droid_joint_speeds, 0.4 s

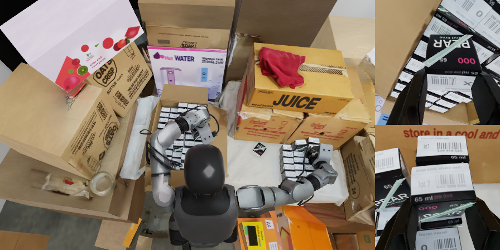R joints -24 -64 -27 69 22 10 56, 247 -507 100, 80 -14 -58, -17 -98 -1, 40. L joints -125 29 -112 25 -20 -10 -71, 332 21 153, 15 8 -99, -43 90 1, 39. Camera -139 45 1077, 47 2 -88, 1 -100 -2

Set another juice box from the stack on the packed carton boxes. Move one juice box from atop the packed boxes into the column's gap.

[1.19, 0.08, -0.59, -1.37, 0.54, 0.62, -0.13, 0.64, -0.20, 0.41, 0.01, -0.47, 0.07, -0.18, 0.01, 0.66]
